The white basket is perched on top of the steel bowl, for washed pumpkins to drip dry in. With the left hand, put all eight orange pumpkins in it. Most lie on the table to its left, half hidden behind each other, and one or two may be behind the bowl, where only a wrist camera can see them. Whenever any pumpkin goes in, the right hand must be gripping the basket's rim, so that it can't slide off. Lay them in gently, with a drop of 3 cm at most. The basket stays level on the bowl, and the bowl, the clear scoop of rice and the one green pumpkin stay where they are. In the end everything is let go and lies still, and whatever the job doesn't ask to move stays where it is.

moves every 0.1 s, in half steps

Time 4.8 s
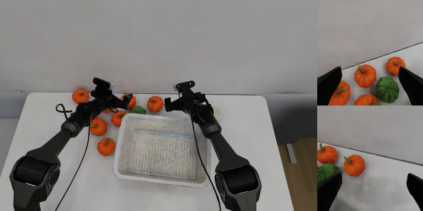C560 R525713383474567569596509527100 L465709388544552573589487455100

R502470493498502501488 L490474490498502501500
R505440484497502502488 L480448480495506504500
R512408459495506506478 L468414464490508507500
R519382441496508508483 L462386451489510508500
R525396432495508506491 L461388447487508509500
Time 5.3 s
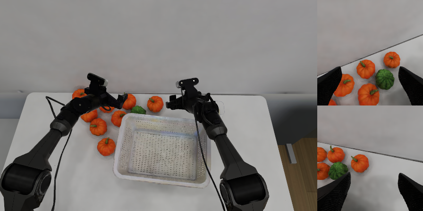C560 R525700376474569567596513525073 L461699382546559566586488451100

R530426429492508506500 L463402446487506509500
R531450428488510504500 L464416444485504511500
R527470448491508502500 L475442459490502507500
R527474445492508503500 L473452450489502508500
R528472437492508503500 L469456441488502511500
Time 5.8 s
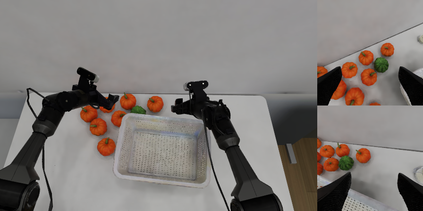C560 R529690364475572564597517519071 L455687372543569558585490449100

R532470425491510504500 L462454428485502513500
R524474445494508505500 L471458447490500510500
R527478443492508503500 L473482446490502510500
R529482434491510504500 L471506440487502512500
R531482420489510505500 L467522428482504516500
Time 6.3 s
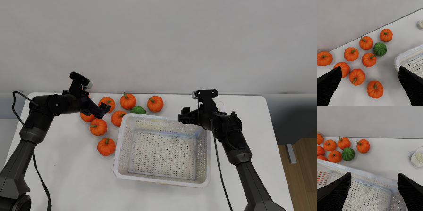C560 R534686350476575561597521513071 L449684359538578550585493447100

R525484442492508503500 L474520445484502512500
R525488442492508503500 L480534453484502512500
R526490434491508504500 L482548456484502512500
R531492420489510505500 L482564451481502514500
R525492439492508503500 L487546462485502511500
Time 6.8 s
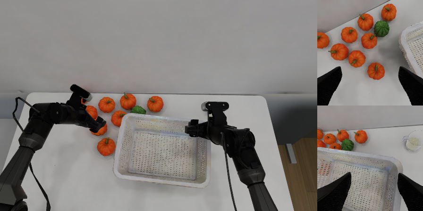C560 R539683337477578558597523507071 L444694350530587538584494447100

R522494439492508506500 L494550468485504511500
R522498432492510506500 L500558470485504513500
R525500419489510505500 L502572466483506515500
R519500439491508504500 L502560476485504511500
R519506439492508503500 L505566484487502509500
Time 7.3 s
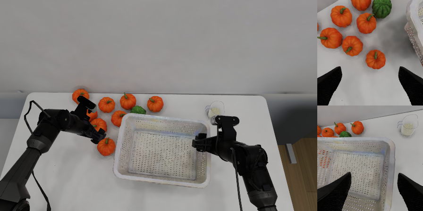C560 R543683324478581555597526501071 L443706343523593527583495444100

R520510433494508505500 L510574490487502509500
R523514426492508506500 L512580489485502511500
R519510441494506505500 L510566493489502508500
R512516456494506505500 L511556495493502508500
R510522466495504504500 L512548499495502506500
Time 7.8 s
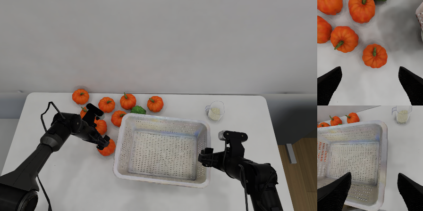C560 R547686312479582552596528495071 L445719341518597518582496443100

R508526470 L512546499495502504500
R507522475497502502500 L512540499495500504500
R505516484 L509534498
R505510489 L509528498497500502500
R504508492501502502500 L507524500
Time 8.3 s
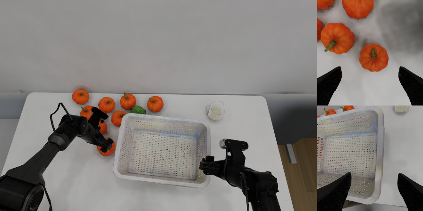C560 R548691307478584550596529493071 L446726341515598515581496442100

R504506492 L507522500
R504506492 L507522500498500501500
R504506492 L507522500
R504504495 L506518498
L504512499
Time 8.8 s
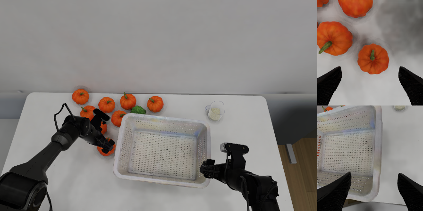C560 R548693305478584549595529492071 L447729341515598514581496442100

L504508499
R502496503 L504506499
R502496503 L504506499
L504506499
L502504499
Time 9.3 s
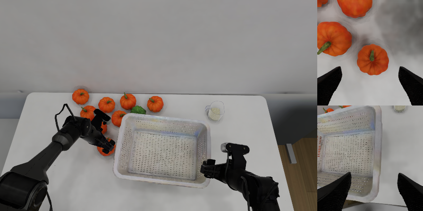C560 R548692306478584550595529493071 L447730341515598514581496442100

hold
hold
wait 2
R492528506499502498500 L503530500497502502500
R485558511499504498500 L504560502
R485560511 L504562502
